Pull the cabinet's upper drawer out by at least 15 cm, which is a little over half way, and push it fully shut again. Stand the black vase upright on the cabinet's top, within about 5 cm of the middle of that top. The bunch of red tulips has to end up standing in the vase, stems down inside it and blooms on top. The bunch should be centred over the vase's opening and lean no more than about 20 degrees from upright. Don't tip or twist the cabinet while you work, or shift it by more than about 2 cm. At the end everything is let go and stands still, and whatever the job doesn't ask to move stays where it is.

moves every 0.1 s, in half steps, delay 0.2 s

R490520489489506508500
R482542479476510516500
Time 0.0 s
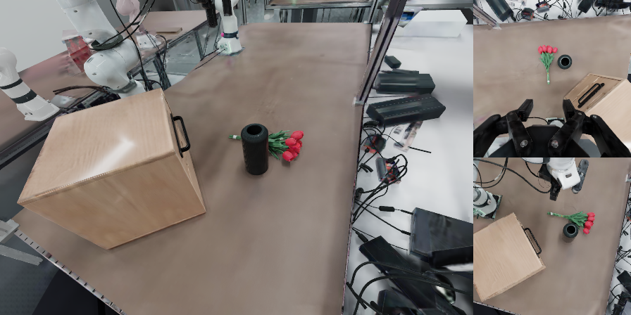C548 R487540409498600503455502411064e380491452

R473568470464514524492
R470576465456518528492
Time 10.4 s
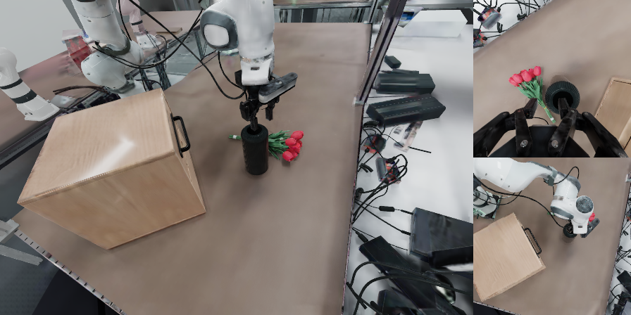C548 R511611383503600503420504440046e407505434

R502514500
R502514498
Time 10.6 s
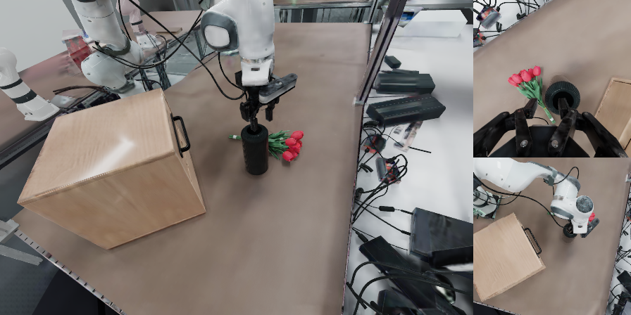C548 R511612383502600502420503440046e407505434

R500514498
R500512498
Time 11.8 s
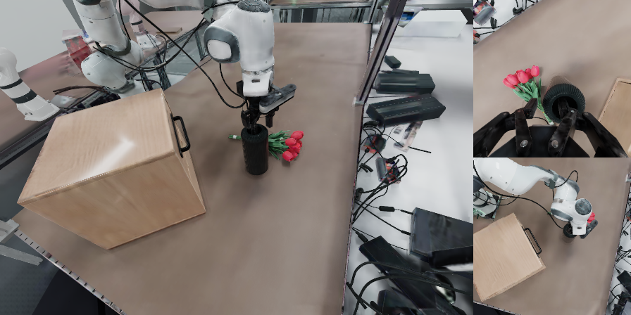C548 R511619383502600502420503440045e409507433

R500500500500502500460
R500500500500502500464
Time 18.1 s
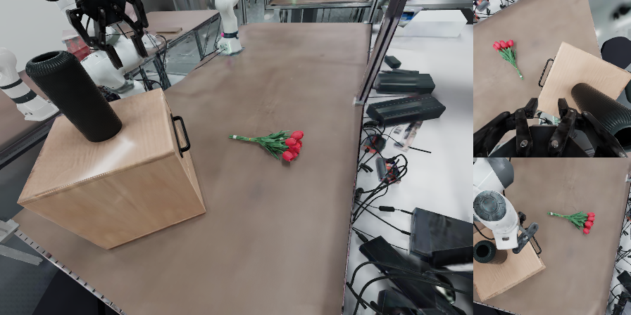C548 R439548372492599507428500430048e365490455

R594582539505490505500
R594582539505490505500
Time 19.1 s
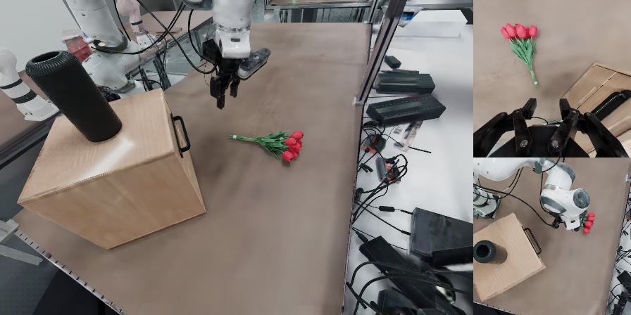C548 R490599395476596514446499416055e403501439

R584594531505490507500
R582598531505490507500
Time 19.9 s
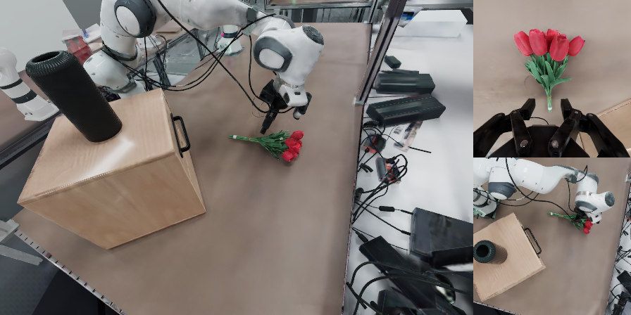C548 R518637407466593515459500409056e434533433

R500492498
R500496500
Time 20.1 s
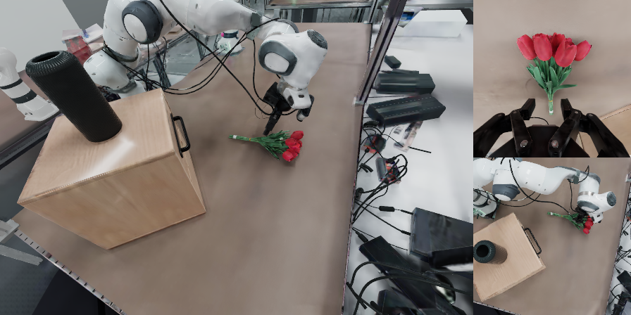C548 R518637407466593515459500409056e434534433

hold
hold
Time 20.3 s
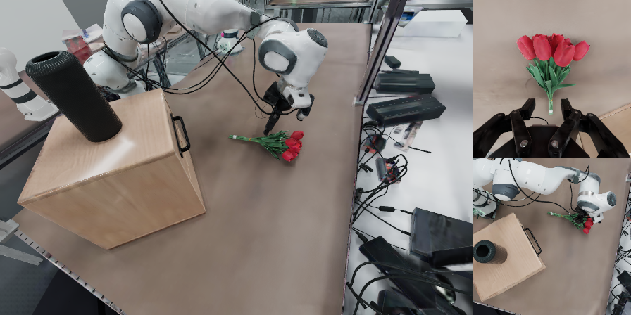C548 R518637407466593515459500409056e434534433

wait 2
R496512503
R492526503
R487548506500502502500
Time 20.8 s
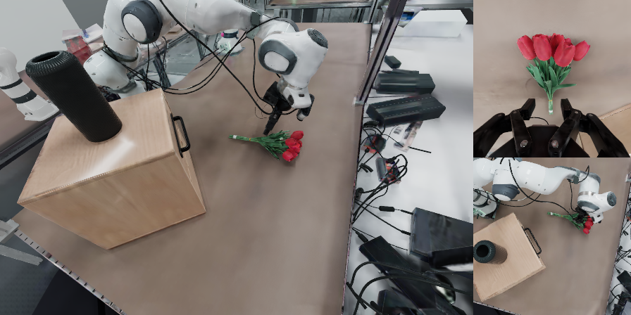C548 R517638407466593515459500409056e434534433

R483556509
R479558510
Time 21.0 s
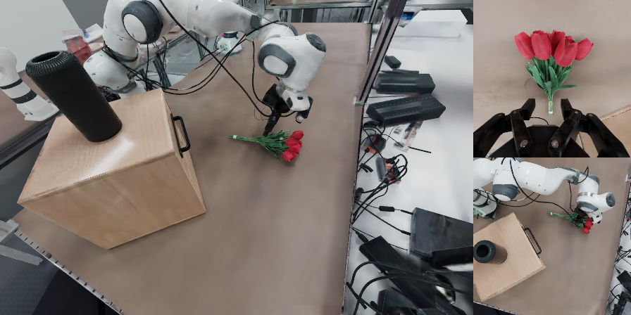C548 R516642408465592516459500409056e435534433

R479556510
R481546509
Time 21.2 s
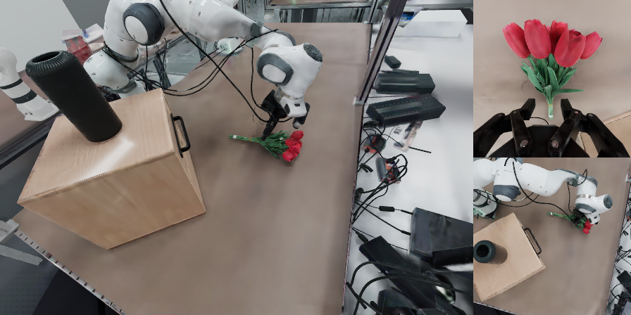C548 R514648409465592516459500409056e435535433

R485542507
R488528504
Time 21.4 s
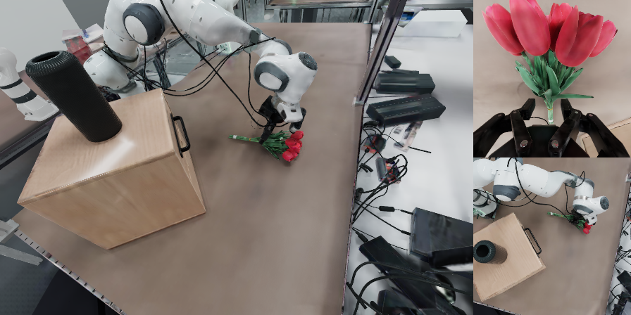C548 R512654410465592516459500409056e435535433

R492520503
R498506502500500498460
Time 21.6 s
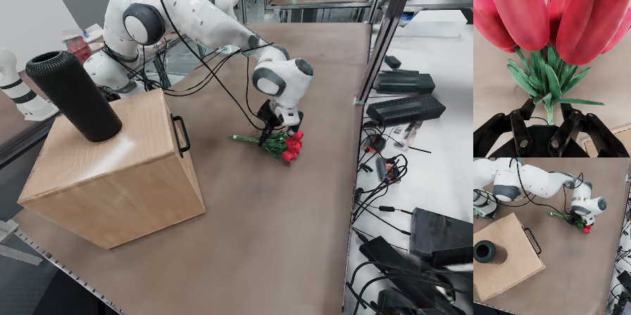C548 R511657411465592516459500409056e435535433

R500500500500500498460
R500498500502500500460
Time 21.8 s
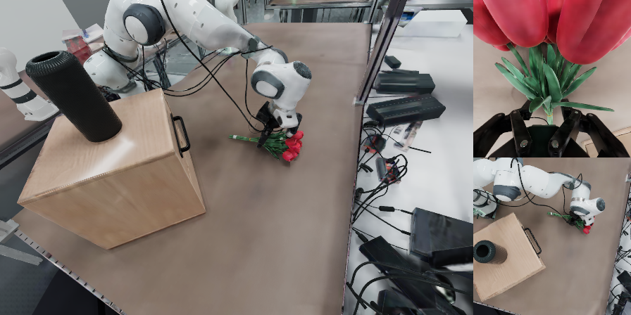C548 R511658411465592516459500409050e435535433

R498498500502500500460
R500500500500500500461
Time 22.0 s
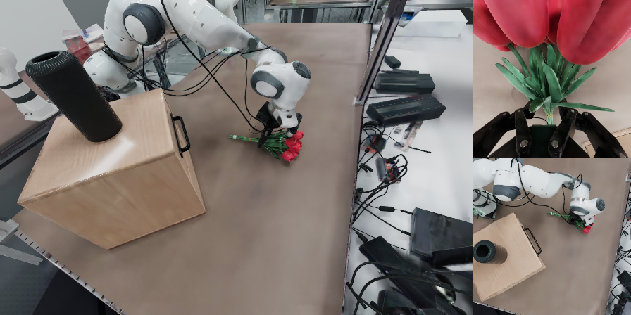C548 R510658411465592516459500409038e435535433

R500500502500500500463
R500500502500500500463
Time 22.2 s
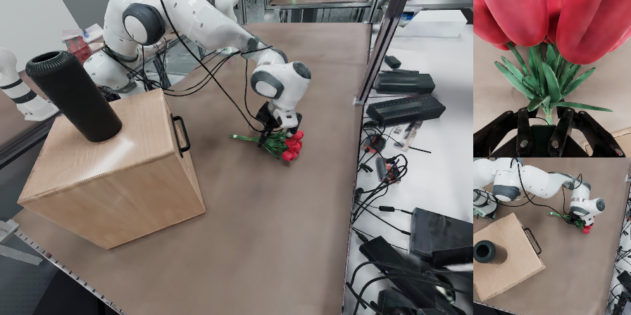C548 R510658411465592516459500409037e435535433

R500500500500502500463
hold
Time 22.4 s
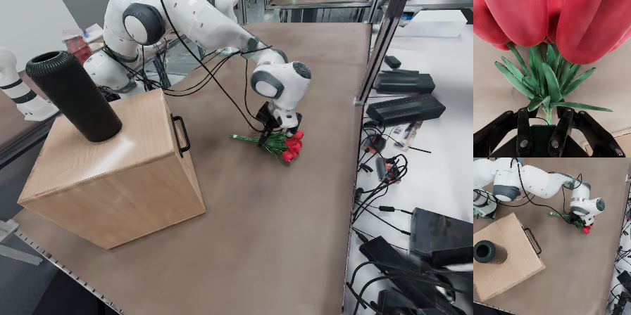C548 R510658411465592516459500409037e435535433

R500478500
R500456500
R496420501
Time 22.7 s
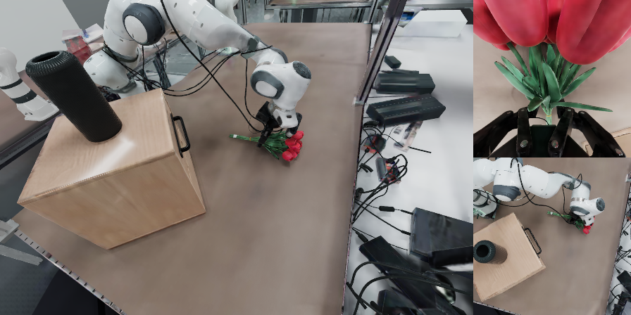C548 R511657411465592516458500409037e434534433

R492402499498502498490
R474388490489510496490
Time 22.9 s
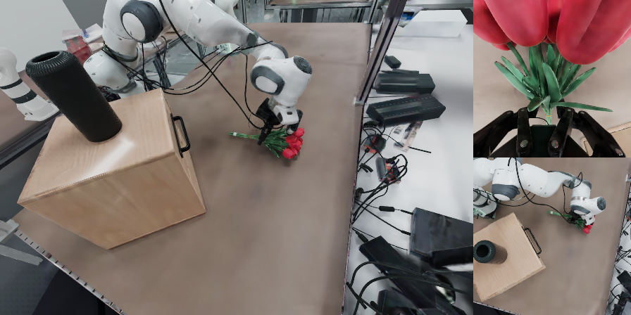C548 R511650410465592516459500409037e432530433

R458384481483516493490
R441382473476518492490
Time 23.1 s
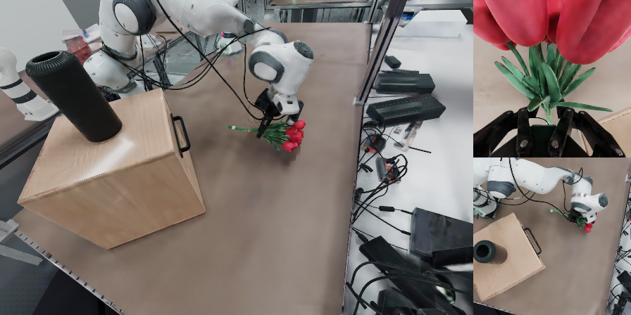C548 R509638409467593514455498410037e427523435

R438384472474522490490
R438386472472522489490
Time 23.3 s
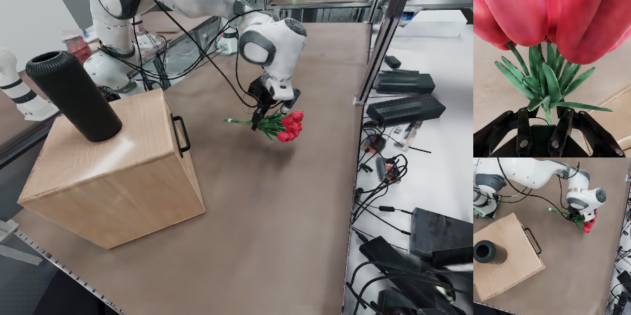C548 R502621405472596507447490416037e417510440

R438384472472522489490
R437384472472522489490
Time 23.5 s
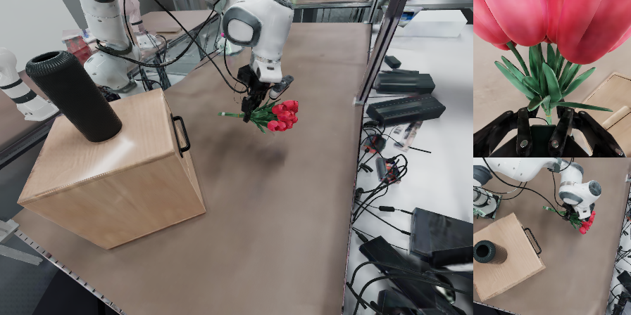C548 R498612403475597501442486420037e409504443

R438384472474522490490
R438384470474522490490
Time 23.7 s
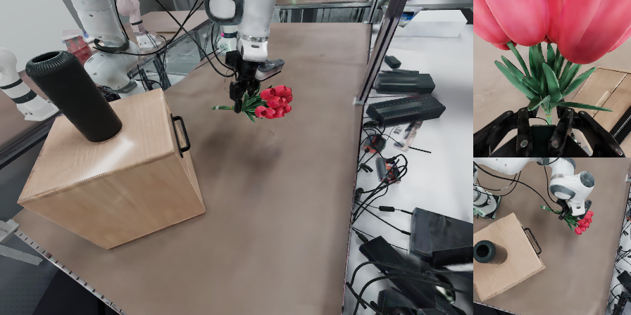C548 R491599400479597492434480427037e398497446

R440382471472522490490
R438384472472522490490
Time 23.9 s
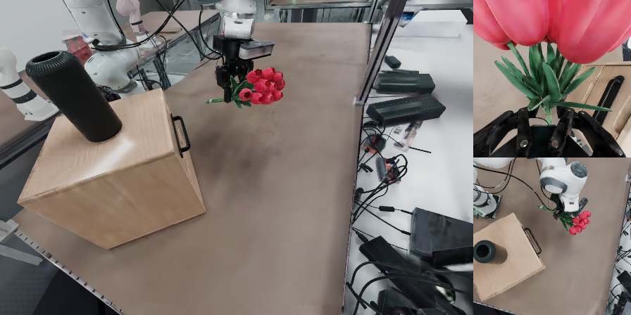C548 R485586396482597485428476435037e388493450

R438384472474522490490
R440384469474522490490
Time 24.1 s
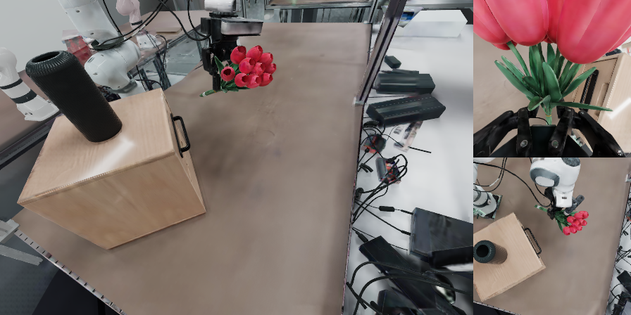C548 R479573393484596476422473444037e379491453

R440382469472522490490
R438382472472522490490
